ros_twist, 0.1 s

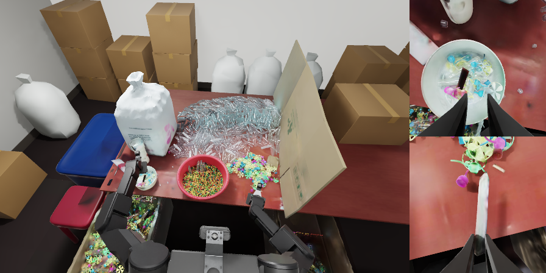R 446 -255 57, 45 -13 -88, -29 -96 -1, 12. L 566 454 148, 41 -2 -91, 19 -98 11, 23. Camera -87 17 1206, 67 4 -74, 6 -100 0

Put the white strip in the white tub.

right_twist: {linear: {x: 0.012, y: 0.031, z: 0.061}, angular: {x: 0.05, y: -0.24, z: 0.31}}
right_gripper: {position: 0.000}
left_twist: {linear: {x: -0.013, y: -0.131, z: 0.072}, angular: {x: -0.40, y: -0.23, z: -0.22}}
left_gripper: {position: 0.024}
